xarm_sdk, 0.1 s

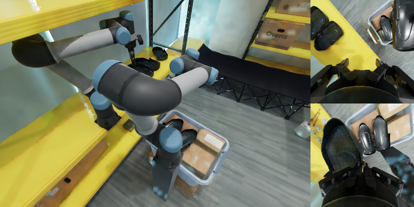R 311 -100 201, -18 20 -96, -57 -82 -7, 8. L 333 250 319, 2 1 -100, -68 -73 -2, 85. Camera -351 -385 848, 58 38 -72, 54 -84 0
right.set_servo_cartesian([311.0, -99.6, 200.9, -176.0, 15.1, -33.6])
right.set_gripper_position(81)
left.set_servo_cartesian([333.1, 250.0, 318.6, -178.9, -0.4, -42.7])
left.set_gripper_position(849)

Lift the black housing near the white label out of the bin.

right.set_servo_cartesian([309.6, -94.3, 206.1, -175.8, 15.0, -33.5])
right.set_gripper_position(0)
left.set_servo_cartesian([333.1, 250.0, 318.5, -178.9, -0.4, -42.7])
